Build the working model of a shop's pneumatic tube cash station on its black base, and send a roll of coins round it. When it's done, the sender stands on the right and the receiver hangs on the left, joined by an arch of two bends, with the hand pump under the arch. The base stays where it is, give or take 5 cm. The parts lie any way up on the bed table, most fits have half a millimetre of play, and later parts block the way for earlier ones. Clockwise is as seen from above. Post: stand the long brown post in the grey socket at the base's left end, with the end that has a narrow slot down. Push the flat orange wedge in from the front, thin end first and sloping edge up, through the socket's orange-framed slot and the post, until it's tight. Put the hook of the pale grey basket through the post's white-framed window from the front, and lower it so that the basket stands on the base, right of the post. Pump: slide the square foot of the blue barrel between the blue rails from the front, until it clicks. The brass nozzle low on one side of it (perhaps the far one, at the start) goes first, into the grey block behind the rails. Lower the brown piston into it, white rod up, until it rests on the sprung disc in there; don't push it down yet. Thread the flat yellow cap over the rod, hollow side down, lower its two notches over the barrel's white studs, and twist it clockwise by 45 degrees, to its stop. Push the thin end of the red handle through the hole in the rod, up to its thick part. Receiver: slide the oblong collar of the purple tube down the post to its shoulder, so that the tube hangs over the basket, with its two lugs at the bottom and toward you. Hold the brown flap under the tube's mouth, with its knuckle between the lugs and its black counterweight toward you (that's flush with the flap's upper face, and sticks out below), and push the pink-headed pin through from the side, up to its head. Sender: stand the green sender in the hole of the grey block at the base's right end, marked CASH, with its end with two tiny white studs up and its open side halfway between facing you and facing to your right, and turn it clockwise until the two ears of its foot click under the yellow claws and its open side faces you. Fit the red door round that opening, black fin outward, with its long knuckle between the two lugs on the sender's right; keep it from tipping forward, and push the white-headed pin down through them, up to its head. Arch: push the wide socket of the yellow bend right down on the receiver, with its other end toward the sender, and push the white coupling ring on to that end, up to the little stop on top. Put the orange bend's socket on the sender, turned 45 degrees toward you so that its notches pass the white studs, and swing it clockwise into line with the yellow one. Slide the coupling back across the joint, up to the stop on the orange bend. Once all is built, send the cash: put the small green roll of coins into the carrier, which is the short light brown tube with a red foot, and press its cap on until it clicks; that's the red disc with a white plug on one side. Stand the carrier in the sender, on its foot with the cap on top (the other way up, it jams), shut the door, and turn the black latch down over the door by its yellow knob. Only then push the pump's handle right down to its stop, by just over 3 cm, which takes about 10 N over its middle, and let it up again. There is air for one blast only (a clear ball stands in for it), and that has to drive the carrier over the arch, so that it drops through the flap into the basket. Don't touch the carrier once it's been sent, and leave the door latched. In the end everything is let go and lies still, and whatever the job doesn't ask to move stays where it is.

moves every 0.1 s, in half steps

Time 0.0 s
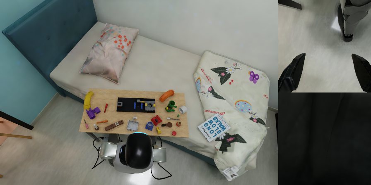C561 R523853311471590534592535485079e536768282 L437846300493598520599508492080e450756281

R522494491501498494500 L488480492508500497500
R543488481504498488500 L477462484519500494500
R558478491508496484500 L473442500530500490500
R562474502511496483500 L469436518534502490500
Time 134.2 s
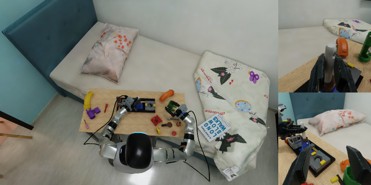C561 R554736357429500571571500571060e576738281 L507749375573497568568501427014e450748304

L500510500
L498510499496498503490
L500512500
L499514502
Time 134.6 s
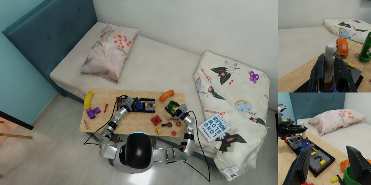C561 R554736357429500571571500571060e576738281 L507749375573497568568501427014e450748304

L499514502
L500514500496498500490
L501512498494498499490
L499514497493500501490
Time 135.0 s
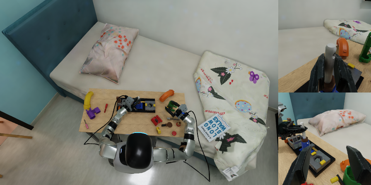C561 R554736357429500571571500571060e576738281 L507749375573497569569500427014e450748304

L499514497492500503490
L499514497493500505490
L496514498496500504490
L496514500
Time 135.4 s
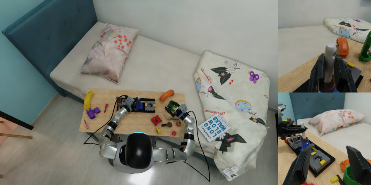C561 R554736357429500571571500571060e576738281 L507749375573499568568500427014e450748304

L497514501498500504490
L496514503501498503490
L497514501499498502490
L497512501496498500490
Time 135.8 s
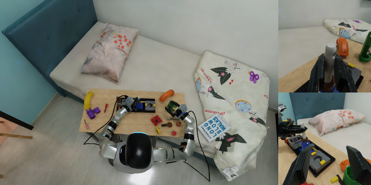C561 R554736357429500571571500571060e576738281 L507749375573497568568501427014e450748304

L498514499
L500516500496498500490
L500516500
L498516499
L498518499
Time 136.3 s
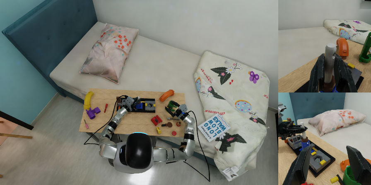C561 R554736357429500571571500571060e576738281 L507749375573497568568501427014e451748304

L498516499
L498516499
L498516499
L498518499
L498518499
L500516500
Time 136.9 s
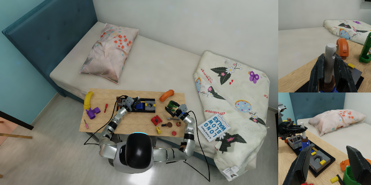C561 R554736357429500571571500571060e576738281 L507749375573496568568501427014e451748304

L501516498
L500516500
L500516500
L501516498
L501510498
L501504498496500503490
L501498498
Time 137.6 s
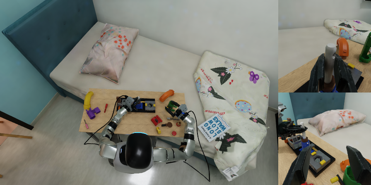C561 R554736357429500571571500571060e576738281 L507749375573497569569501427014e450748304

L498494499
L498488499498502499490
L498482499
L497484501
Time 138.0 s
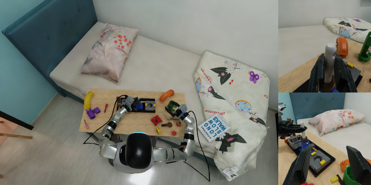C561 R554736357429500571571500571060e576738281 L507748375573500568568500427014e450748304

L499488502
L499490502
L499490502
L499490502
L499490502
L499490502
L502490501
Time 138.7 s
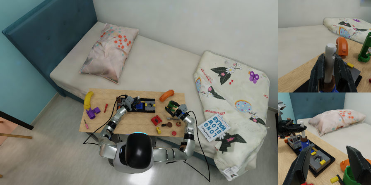C561 R554736357429500571571500571060e576738281 L507748375573499568568500427014e449748304

L502492501
L502494501
hold
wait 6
L500500500503506499490
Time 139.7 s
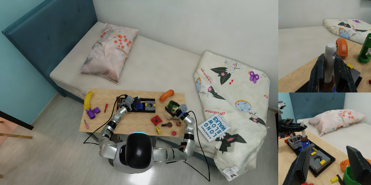C561 R554736357429500571571500571060e576738281 L507747375574498568568500426014e449747304

L501502498503514499490
L501504498500518500490
L501506498500518500490
L500506500500512500490
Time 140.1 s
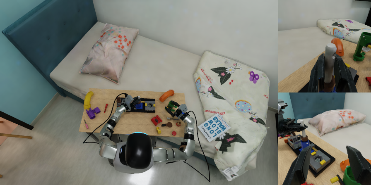C561 R554736357429500571571500571060e576738281 L508747375580497560560501420014e450746306

L497506501
L498506499
L500506500
L500508500
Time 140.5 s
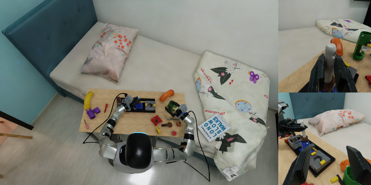C561 R554736357429500571571500571060e576738281 L508747375581497559559501419014e450746306

L500510500
L501510498
L503512499
L503514499
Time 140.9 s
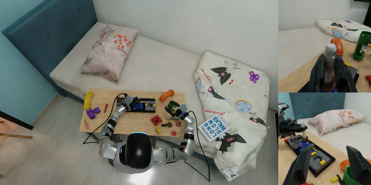C561 R554736357429500571571500571060e576738281 L508748375580496559559500419014e450746306

L501516498
L501514498
L503512499
L503512499
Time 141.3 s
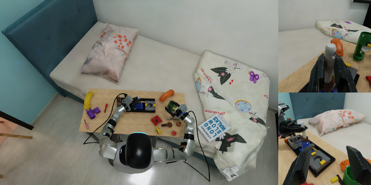C561 R554736357429500571571500571060e576738281 L508748375581495559559500419014e451746306

L501512498
L504512497
L504512497
L502512496
L502514496
L504512497
L501512498
L501514498
L502512496
L501512498
L501506498
L500500496
hold
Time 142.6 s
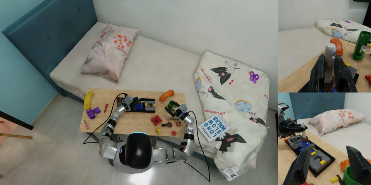C561 R554736357429500571571500571060e576738281 L508748375581496558559501419014e450746306

hold
L498508499
L496510498
L496510498
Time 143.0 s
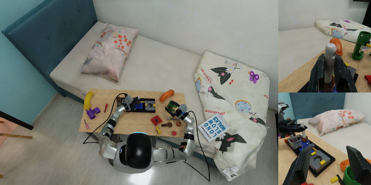C561 R554736357429500571571500571060e576738281 L508748374581497558558501419014e450746306

L496512498
L498510499496500503490
L498512499
L499512497
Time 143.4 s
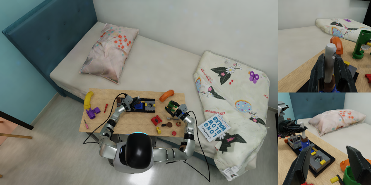C561 R554736357429500571571500571060e576738281 L507749374581498559559500419014e450746306

L501512498
L501512498
L500514500
L500514500
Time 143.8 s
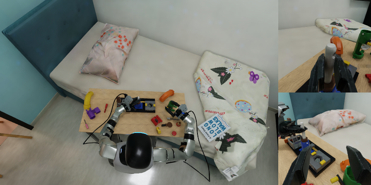C561 R554736357429500571571500571060e576738281 L507749374581497559559500419014e450747306

L502516501
L502514501
L503510499
L501506498
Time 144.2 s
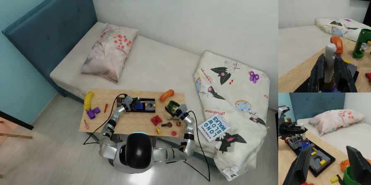C561 R554736357429500571571500571060e576738281 L507751375581498559559499419014e451747306

L501506498
L503504499
L501504498
L501506498
L503504499
L501504498
L501506498
L503504499
L501504498
L501506498
L501514498
L501524498
L502532501501500503490
L502534501
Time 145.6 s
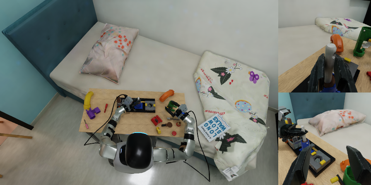C561 R554736357429500571571500571060e576738281 L507754375581497559559499419014e452747306

L500524500
L501512498
L501506498
L501506498
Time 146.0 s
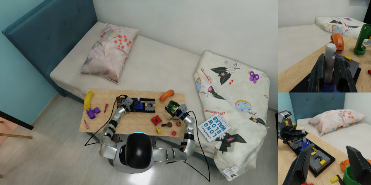C561 R554736357429500571571500571060e576738281 L507755375581497559559500419014e453747306

L501506498
L501506498
L501506498
L500506500
L500504500
L500504500
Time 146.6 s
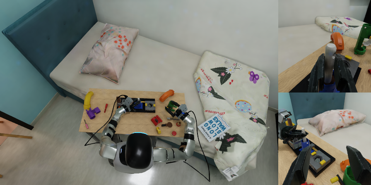C561 R554736357429500571571500571060e576738281 L508755375581497559559500419014e453747306

hold
hold
hold
R481518479487506494474 L501502498
R462534459475514488474 L499500497
